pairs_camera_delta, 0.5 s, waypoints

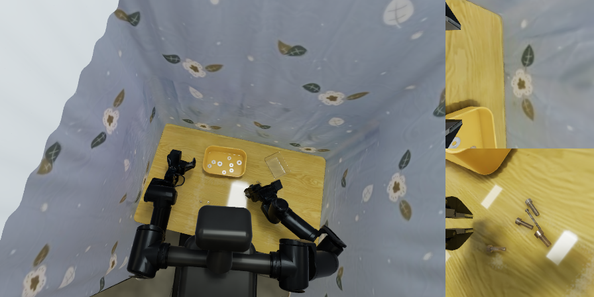R 136 244 1379, -35 16 92, 35 94 -4, 14. L -201 36 1321, 21 -55 81, 97 25 -8, 107. Camera 1420, 2 -34 -94

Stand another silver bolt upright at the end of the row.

R: position x=+32 y=-4 z=+2 rotation rx=-7.1 ry=+6.0 rz=-0.4 grip=+1
